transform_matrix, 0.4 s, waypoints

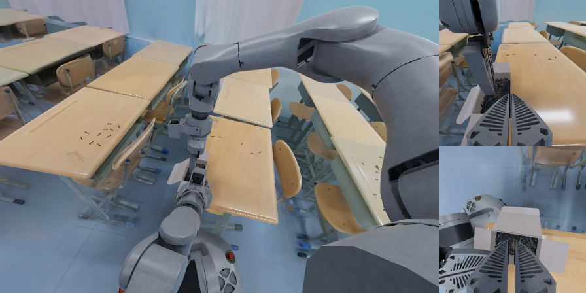R 426 -72 66, -16 7 -98, 93 -32 -17, 13. L 379 -104 55, 73 -34 -60, -43 -90 0, 2. Base. Head -18 48. Camera 53 8 613, 63 -29 -72, -26 -95 17
right matrix: 0.328 0.931 -0.159 0.426 0.945 -0.321 0.067 -0.072 0.011 -0.172 -0.985 0.066; gripper: 0.013
left matrix: 0.540 -0.427 0.726 0.379 -0.256 -0.904 -0.342 -0.104 0.802 -0.001 -0.597 0.055; gripper: 0.002
base: 0.000 0.000 0.000
head: -0.311 0.835

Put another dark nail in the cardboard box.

right matrix: 0.183 0.973 -0.141 0.435 0.983 -0.179 0.038 -0.091 0.012 -0.145 -0.989 0.101; gripper: 0.022
left matrix: 0.540 -0.427 0.726 0.380 -0.255 -0.904 -0.342 -0.103 0.802 -0.001 -0.597 0.055; gripper: 0.000
